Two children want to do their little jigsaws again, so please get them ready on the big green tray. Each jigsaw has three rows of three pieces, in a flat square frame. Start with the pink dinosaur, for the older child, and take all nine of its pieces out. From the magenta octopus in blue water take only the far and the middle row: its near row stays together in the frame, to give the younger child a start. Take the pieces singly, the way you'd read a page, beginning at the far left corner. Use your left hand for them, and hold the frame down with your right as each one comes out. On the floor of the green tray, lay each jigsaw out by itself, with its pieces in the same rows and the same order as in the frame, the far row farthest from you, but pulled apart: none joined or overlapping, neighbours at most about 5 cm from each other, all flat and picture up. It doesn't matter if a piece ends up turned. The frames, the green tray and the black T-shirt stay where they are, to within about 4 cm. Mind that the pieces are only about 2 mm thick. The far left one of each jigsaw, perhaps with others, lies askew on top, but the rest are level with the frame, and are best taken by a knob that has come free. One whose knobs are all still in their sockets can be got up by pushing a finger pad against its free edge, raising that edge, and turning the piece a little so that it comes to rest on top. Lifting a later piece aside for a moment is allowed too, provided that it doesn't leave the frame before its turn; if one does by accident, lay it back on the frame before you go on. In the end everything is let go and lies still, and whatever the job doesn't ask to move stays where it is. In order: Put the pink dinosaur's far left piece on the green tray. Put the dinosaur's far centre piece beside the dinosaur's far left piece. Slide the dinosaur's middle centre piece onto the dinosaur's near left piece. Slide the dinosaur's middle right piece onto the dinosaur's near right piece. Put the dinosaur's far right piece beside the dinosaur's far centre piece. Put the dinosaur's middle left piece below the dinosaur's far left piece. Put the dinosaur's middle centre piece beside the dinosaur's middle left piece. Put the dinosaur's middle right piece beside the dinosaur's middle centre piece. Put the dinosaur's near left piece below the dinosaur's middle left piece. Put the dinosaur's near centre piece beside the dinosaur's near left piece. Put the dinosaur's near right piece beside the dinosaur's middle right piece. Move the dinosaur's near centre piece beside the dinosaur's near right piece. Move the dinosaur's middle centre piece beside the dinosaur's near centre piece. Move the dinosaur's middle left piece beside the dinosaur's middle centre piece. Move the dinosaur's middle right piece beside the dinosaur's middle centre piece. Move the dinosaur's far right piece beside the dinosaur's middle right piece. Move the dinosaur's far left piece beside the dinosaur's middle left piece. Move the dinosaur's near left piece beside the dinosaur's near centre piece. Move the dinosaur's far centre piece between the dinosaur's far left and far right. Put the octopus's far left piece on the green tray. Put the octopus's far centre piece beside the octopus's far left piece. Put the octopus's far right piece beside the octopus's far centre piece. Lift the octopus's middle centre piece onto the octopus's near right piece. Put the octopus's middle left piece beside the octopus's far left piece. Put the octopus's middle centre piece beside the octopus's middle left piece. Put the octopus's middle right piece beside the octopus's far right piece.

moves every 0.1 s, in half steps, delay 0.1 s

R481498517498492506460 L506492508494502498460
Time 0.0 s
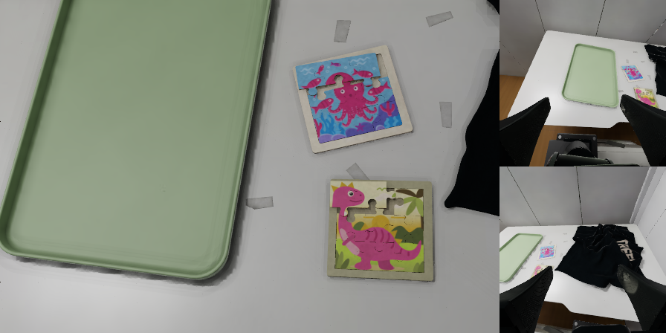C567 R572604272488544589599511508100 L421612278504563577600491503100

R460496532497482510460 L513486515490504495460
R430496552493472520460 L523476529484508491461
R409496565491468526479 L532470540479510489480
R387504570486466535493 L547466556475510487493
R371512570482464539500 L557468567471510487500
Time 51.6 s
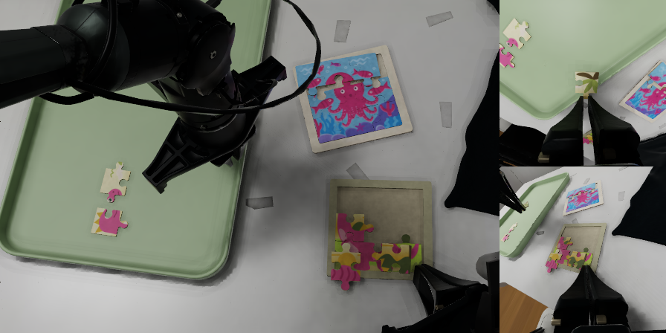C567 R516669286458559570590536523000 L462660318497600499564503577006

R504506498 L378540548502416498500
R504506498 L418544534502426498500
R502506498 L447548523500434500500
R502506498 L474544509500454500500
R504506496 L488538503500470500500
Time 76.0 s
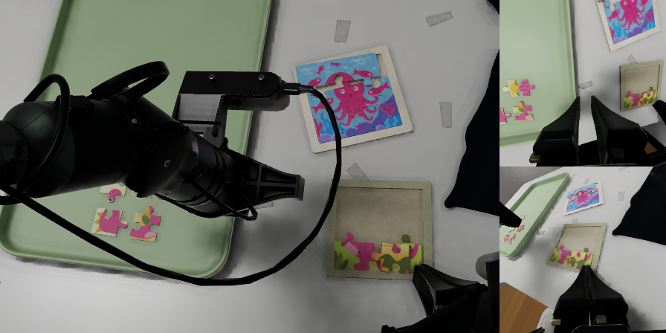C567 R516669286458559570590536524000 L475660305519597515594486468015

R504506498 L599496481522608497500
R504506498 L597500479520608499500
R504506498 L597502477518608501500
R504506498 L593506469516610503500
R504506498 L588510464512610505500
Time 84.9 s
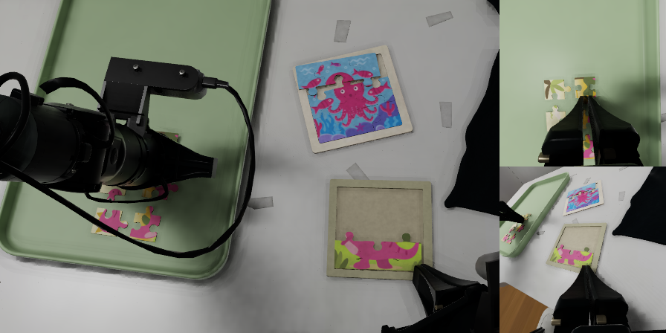C567 R516669286458559569590536524000 L447670321503594535598504481006

R504506496 L500500500500500500514
R504506498 L500500500500500500509
R504506498
R504506498
R504506498
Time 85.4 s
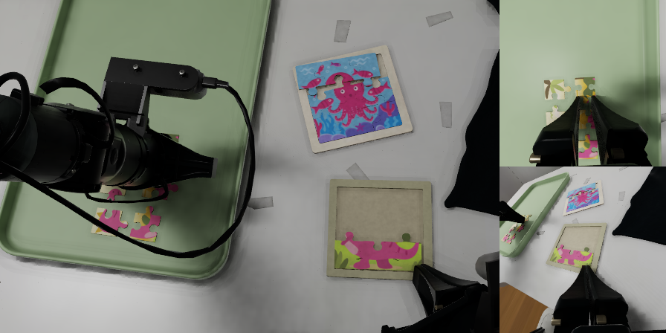C567 R516669286458559569590536524000 L447670321503594535598504481015

R502506498
R502506498
R504506498 L502490500498498500500
R504506496 L504484500496498500500
R504506496 L510470500492498500500
R504506498 L540450498490494498530
R504506498 L566438489484492499530
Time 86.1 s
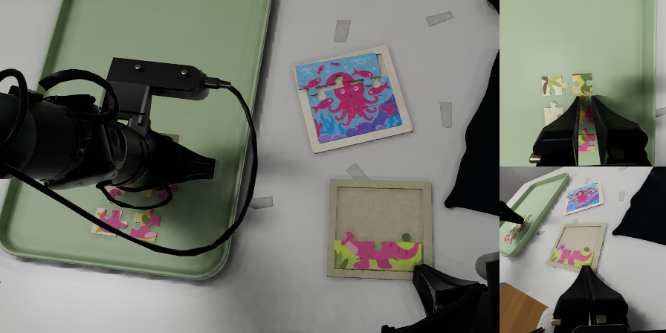C567 R516669286458559569590536524000 L449667319502595530598504482029

R504506498 L599442473480492499516
R504506498 L622452462476492499500
R502506498 L634468453476490501500
R502506498 L638482449472488503500
R502506498 L633498443470486507500
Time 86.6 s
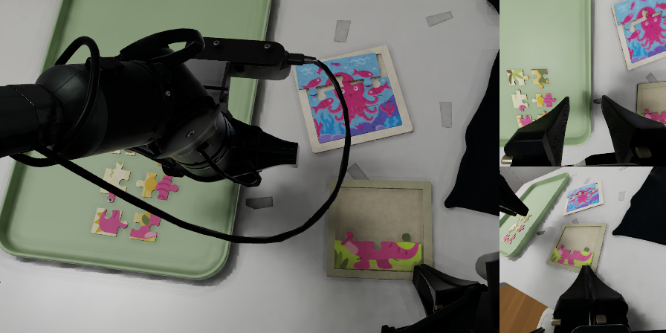C567 R516669286458559569590536524000 L474659313500599516599502486045

R504506498 L633506441470486507500
R504506496 L611516440474488507500
R504506496 L595520445476490505500
R504506498 L562520457486492501500
R504506498 L540518468492494496500
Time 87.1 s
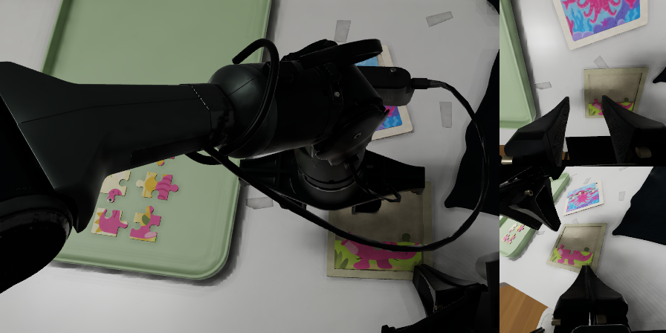C567 R516669286458559569590536524000 L496664302495600500599505491045

R504506498 L523514479500496492500
R504506498 L515510487503496488500
R504506498 L510506494503496490500
R504506498 L508498498502498494500
R504506496 L510490500
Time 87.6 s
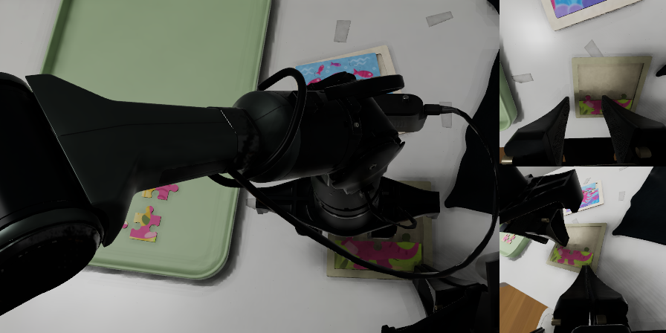C567 R516669286458559569590536524000 L497668298497600500600503492045

R502506496 L510488500
R502506498 L508490502
R504506498 L508488502
R504506498 L508490502
R504506498 L506492502
R504506498 L504494502
R504506498 L504496502
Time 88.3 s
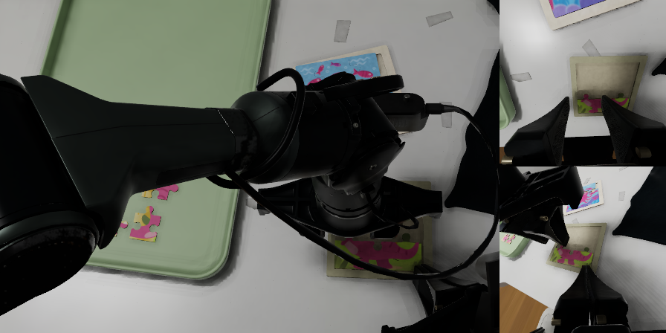C567 R516669286458559569590536524000 L498667298498600500600502493045

R504506498 L502498502
R504506498
R504506496
R504506496 L502506500500500498471
R504506498 L502512496500500498471
R502506498 L500516496500500500484
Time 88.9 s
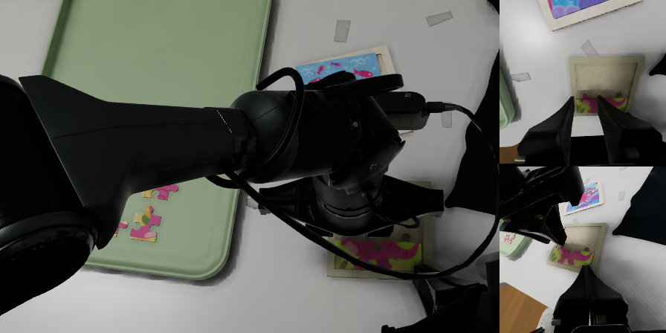C567 R516669286458559569590536524000 L499666298500600501600500493017

R502506498 L496522494
R504506498 L492528492
R504506498 L490532493
R504506498 L485536489496500506500
R504506498 L481536487496500508500
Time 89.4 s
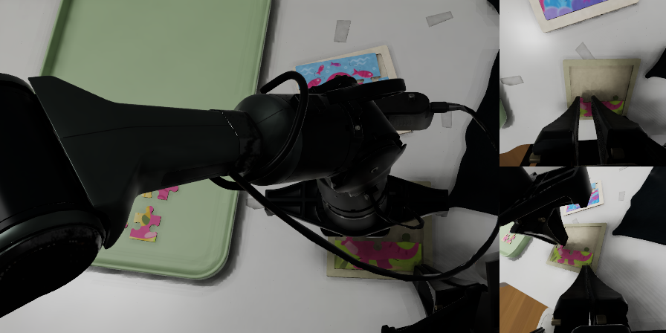C567 R516669286458559569590536524000 L500669299501600501600499493015

R504506498 L481530489496500508500
R502506496 L486522491496500506500
R502506496 L486518493498500506491
R504506498 L488516493498500506491
R504506498 L488516493
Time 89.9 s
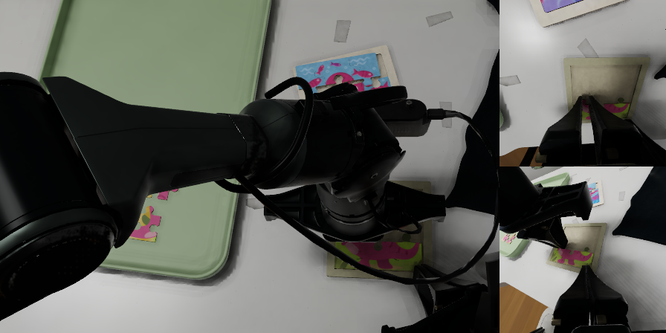C567 R516669286458559569590536524000 L500670298500600501600500494003

R504506498 L488516493
R504506498 L488514493
R504506498 L488514493
R504506498 L492502494498502502500
R504506498 L496490498500502500500
R504506496 L496480498
R502506496 L496470498
R502506498 L498472498
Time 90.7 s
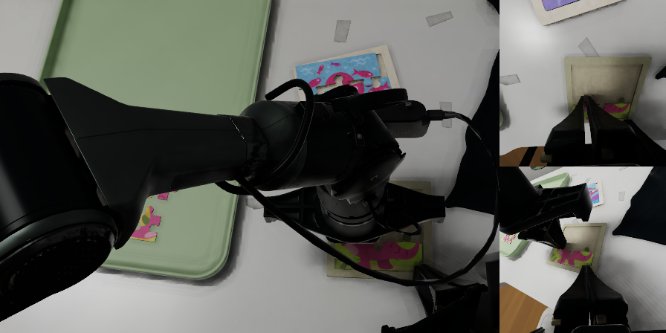C567 R516669286458559569590536524000 L499670298500600501600500494003

R504506498 L500474500
R504506498 L502478504
R504506498 L504478504
R504506498 L504478504
R504506498 L504482504
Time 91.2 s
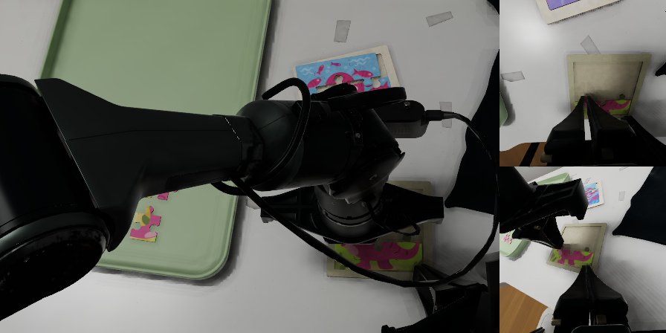C567 R516669286458559569590536524000 L499668297499600500600501494003

R504506498 L504490504
R504506498 L504494504
R504506496 L504496504
R502506496 L504496504
R502506498 L504498504
R504506498 L502498504
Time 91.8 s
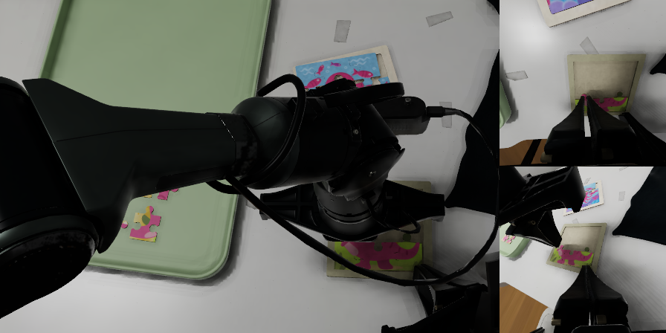C567 R516669286458559569590536524000 L499667298500600501600500493003

R504506498
R504506498
R504506498 L505494514500498500540
R504506498 L505488526500498498540
R504506498 L503494516500500500526
R504506498 L496504500500500502507
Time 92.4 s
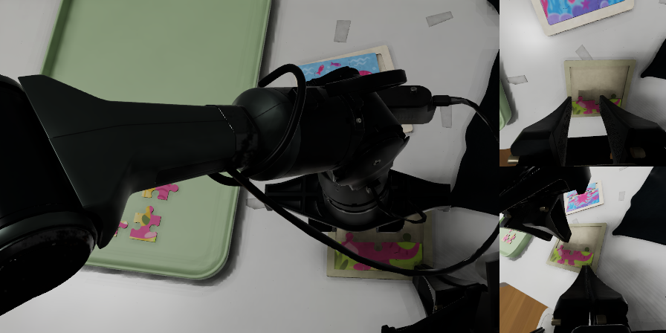C567 R516669286458559569590536524000 L500665301501600502600499494043

R504506498 L494508490
R504506498 L493510486
R502506496 L493510488
R502506496 L493508488
R504506498 L494508490
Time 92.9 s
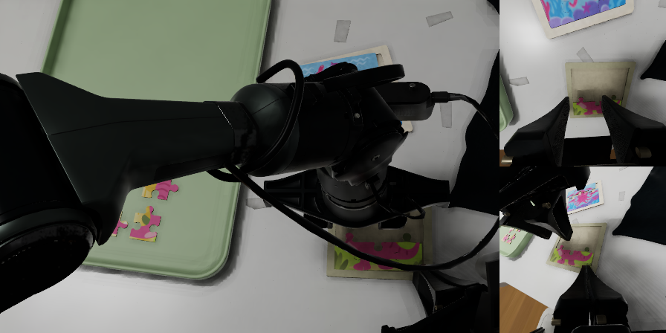C567 R516669286458559569590536524000 L500665300501600501600499493045

R504506498 L494508492
R504506498 L494508492
R504506498 L494508492
R504506498 L496506494
R504506498 L498504496
R504506498
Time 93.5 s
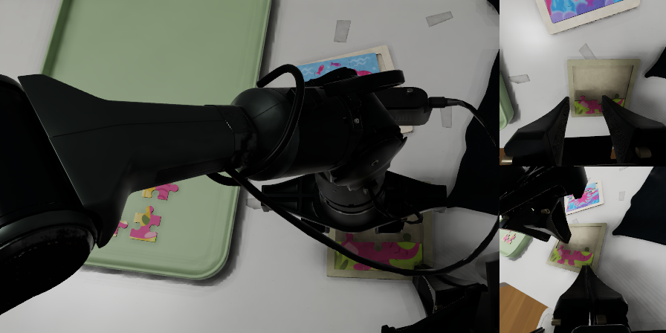C567 R516669286458559569590536524000 L499666299500600501600501493045

R504506498
R504506496
R502506496
R502506498
R504506498 L500508496500500498471
R504506498 L498514492500500498471
R504506498 L498518492500500498485
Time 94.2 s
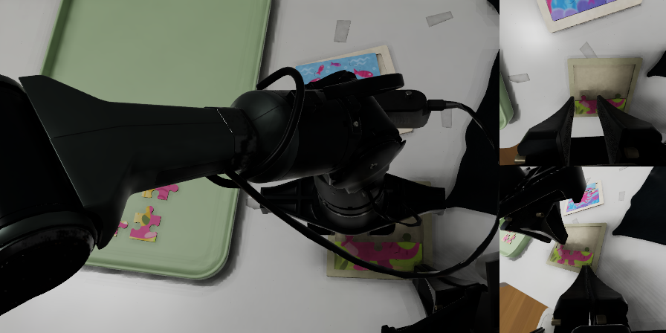C567 R516669286458559569590536524000 L499667298500600501600500493017

R504506498 L498518492
R504506498 L500520494
R504506498 L500524496
R504506498 L498526496498500502500
R504506496 L496526496496500504500
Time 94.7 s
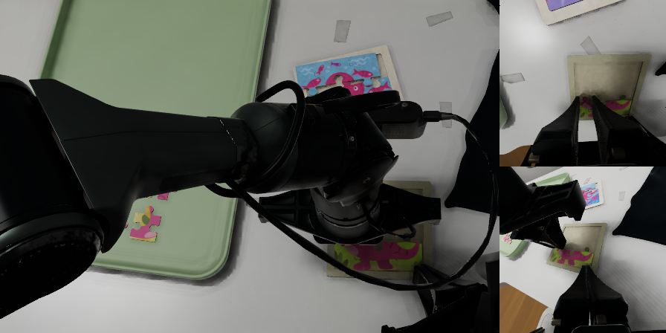C567 R516669286458559569590536524000 L498670297500600501600500493016

R502506496 L496518496
R502506498 L496512496
R504506498 L496512498498500504490
R504506498 L496514496498500504490
R504506498 L496514496
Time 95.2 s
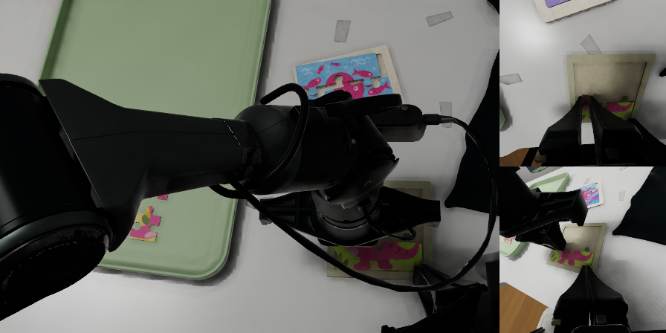C567 R516669286458559569590536524000 L499671297500600501600500493006

R504506498 L496514496
R504506498 L496512496
R504506498 L496512496
R504506498 L498500500498500500506
R504506496 L502488502500500500500
R504506496 L502480502
R504506498 L502470502
R502506498 L504472502
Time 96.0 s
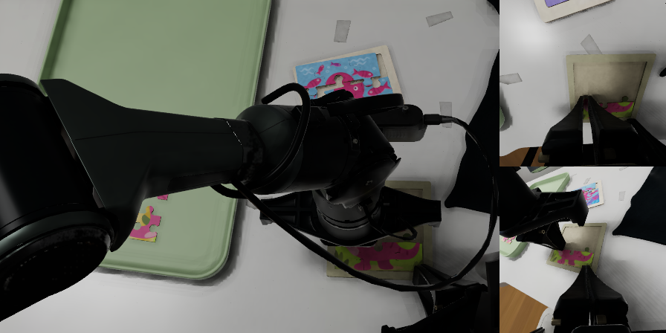C567 R516669286458559569590536524000 L498670297499600501600501493006

R502506498 L504474502
R504506498 L506478504
R504506498 L508480504
R504506498 L508480506
R504506498 L508480506
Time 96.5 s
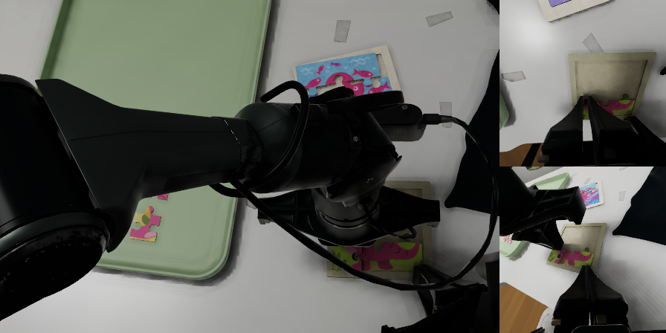C567 R516669286458559569590536524000 L498669297499600500600501493006

R504506498 L508484504
R504506498 L504490504
R504506496 L502496502
R504506496
R504506498
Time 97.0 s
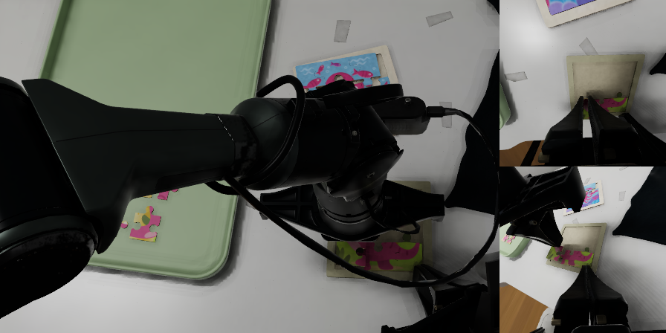C567 R516669286458559569590536524000 L499667298500600501600500493006

R502506498
R502506498
R504506498 L490490500500486500500
R504506498 L480478501500472498500
R504506498 L450470502498448500500
R504506498 L422472504496430502500
R504506498 L394478505496420502500
R504506498 L378484506496416502500
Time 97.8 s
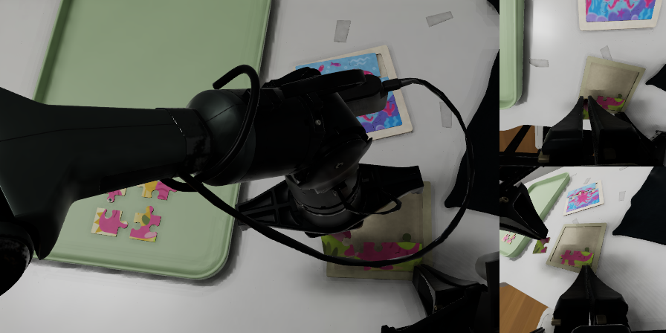C567 R516669286458559569590536524000 L490660298501600502596499527006

R504506498 L372494506496416502500
R504506498 L372502508498416500500
R504506498 L376516508500418498500
R504506498 L380526508500418498500
R504506496 L396540507500416498500
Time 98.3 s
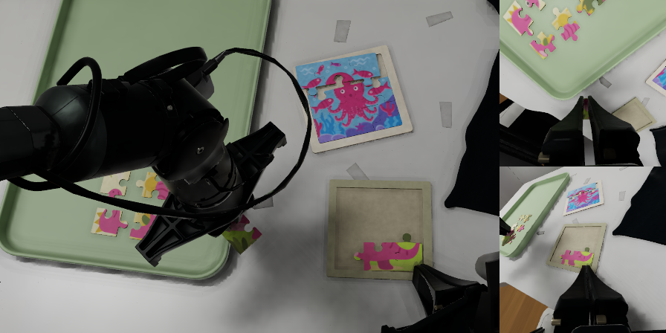C567 R516669286458559569590536524000 L464660299499600500565501576006

R504506496 L412550506500416498500
R504506498 L442548505500426498500
R502506498 L464546502500436500500
R502506498 L480540497498456500500
R504506498 L488534495498470500500
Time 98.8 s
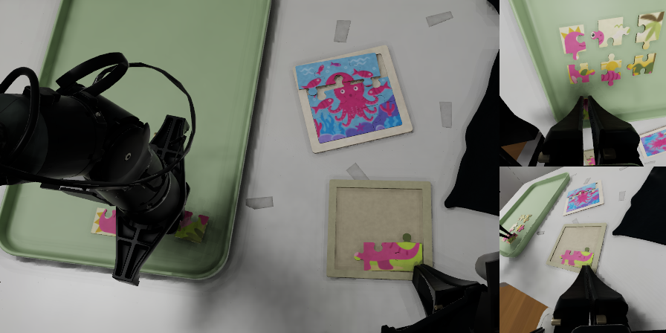C567 R516669286458559569590536524000 L454667301500600500522500598006

R504506498 L490524493498486502500
R504506498 L490516493496492502500
R504506498 L490514493496496502500
R504506498 L490512491
R504506498 L492512492
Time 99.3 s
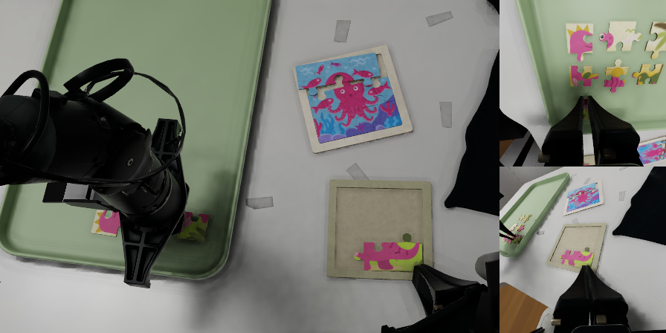C567 R516669286458559569590536524000 L454669301500600501517499599006

R504506498 L492512490
R504506498 L492510492
R504506498 L494506494
R504506498 L498502498
R504506498
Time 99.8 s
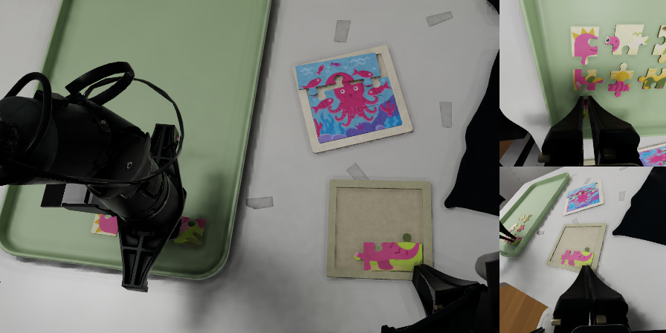C567 R516669286458559569590536524000 L453670300499600499516501599006

R504506496
R504506496
R504506498
R504506498 L500500500500500500514
R504506498 L500500500500500500509
R504506498
R504506498
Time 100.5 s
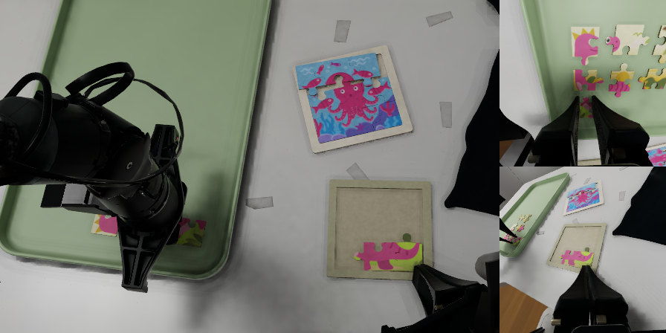C567 R516669286458559569590536524000 L453670300499600499516501599015

R504506498
R504506498
R504506498
R504506498 L502492500504516500500
R504506498 L502486500506532500500
R504506498 L510472502512562499500
R504506498 L522460503518584499500
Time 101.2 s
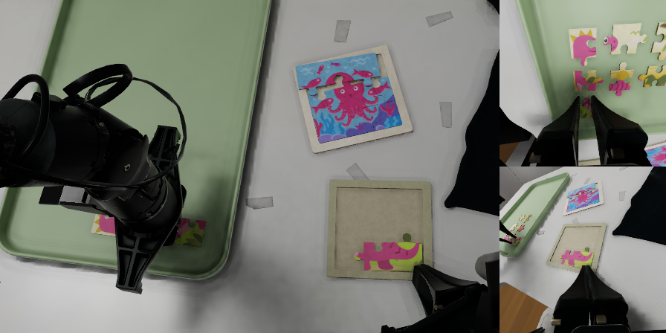C567 R516669286458559569590536524000 L452669300500600501529499596015

R502506498 L538456502520598501500
R502506496 L550458500520602501500
R504506496 L560464499520604501500
R504506498 L568466501522604499500
R504506498 L574470504522604499500
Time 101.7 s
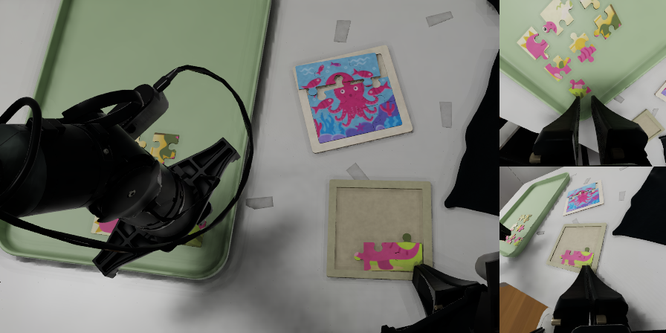C567 R516669286458559569590536524000 L460663299504599511584490553015

R504506498 L576474506524602499500
R504506498 L582478508524602497500
R504506498 L584480506524604495500
R504506498 L584486502522604495500
R504506498 L584490500522602497500
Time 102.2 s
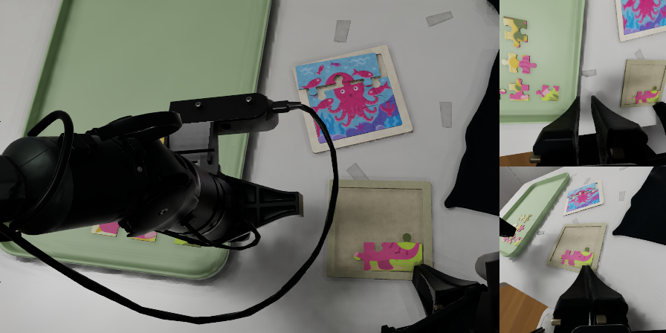C567 R516669286458559569590536524000 L473660299516597517598488482015

R504506498 L584494498522602497500
R504506498 L584496498522602495500
R504506498 L584498496520602497500
R504506498 L584500494518600499500
R504506498 L582506490516600501500
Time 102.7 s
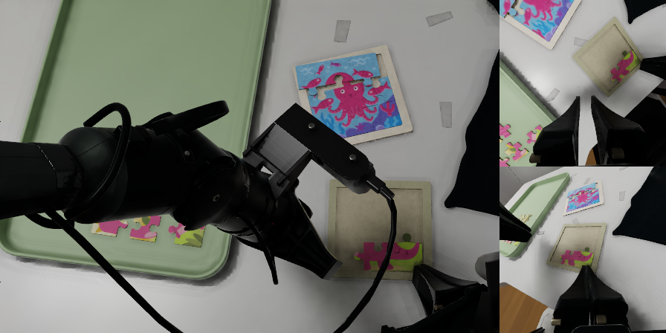C567 R516669286458559569590536524000 L488662299527596512560493420015

R504506498 L575510484512602503500
R504506496 L561514479510592503500
R504506496 L551516477508580504500
R504506498 L535514480506554498500
R504506498 L523510483506534494500
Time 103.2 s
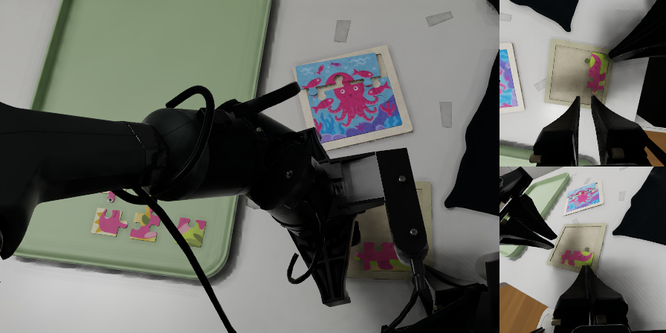C567 R516669286458559569590536524000 L499666297528596502504501400015

R504506498 L515504487505516490500
R504506498 L511502489505508488500
R504506498 L510500496505502490500
R504506498 L510496498504502494500
R504506498 L508494500
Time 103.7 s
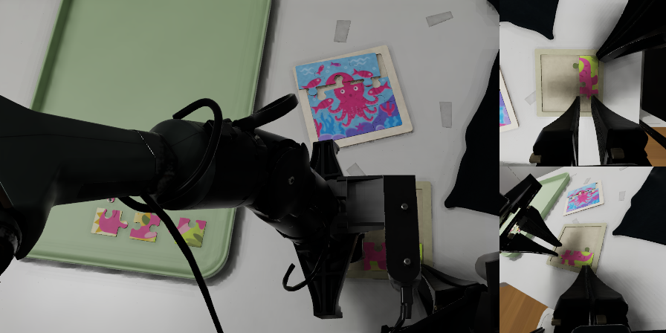C567 R516669286458559569590536524000 L500668295533594501497503400015

R504506498 L508494500
R502506498 L508494498
R502506498 L506494500
R504506498 L504494500
R504506498 L504494502
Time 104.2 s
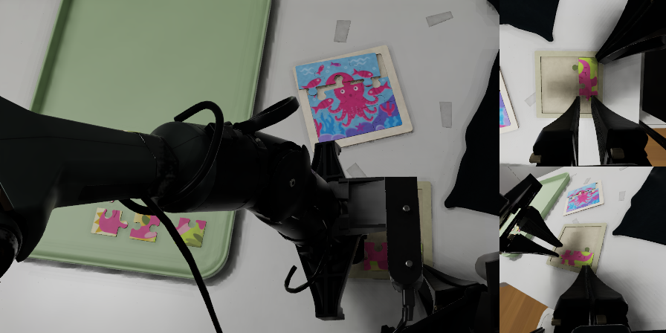C567 R516669286458559569590536524000 L501668295534594501497503400015

R504506498 L504496502
R504506498 L502496502
R504506496 L502496502
R504506496 L502496502
R504506498
R504506498
R504506498
R504506498 L500504498
R504506498 L498508494
R504506498 L498512492
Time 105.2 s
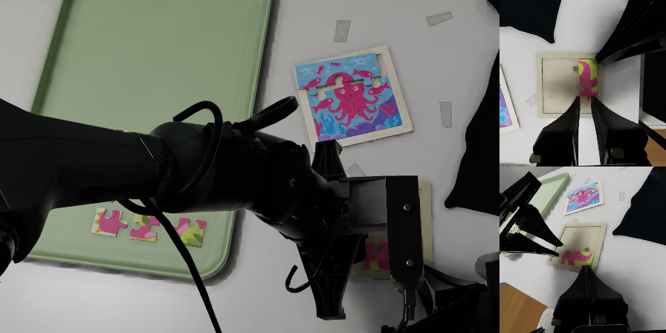C567 R516669286458559569590536524000 L501667295535594502497503400015

R504506498 L496516490
R504506498 L494522490
R504506498 L492526492
R504506498 L490530491496500504500
R502506498 L485532489494500506500
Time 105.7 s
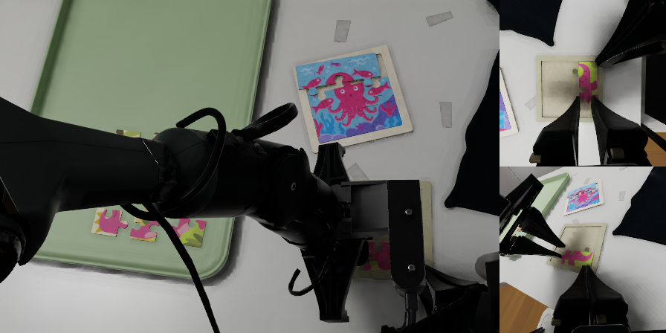C567 R516669286458559569590536524000 L502669294536593503496504400015

R502506498 L486526491496500506500
R504506498 L486520493496498506500
R504506498 L488516495496498506491
R504506498 L490516493496498506491
R504506496 L490514493
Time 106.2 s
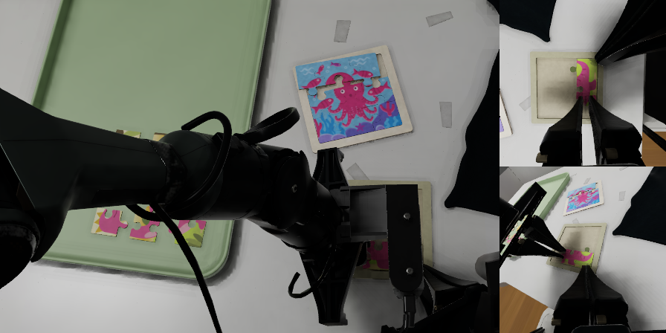C567 R516669286458559569590536524000 L501670294535594502497504400003

R504506496 L490514495
R504506498 L490514495
R504506498 L490512495
R504506498 L496500498498500502500
R504506498 L500488500500500500500
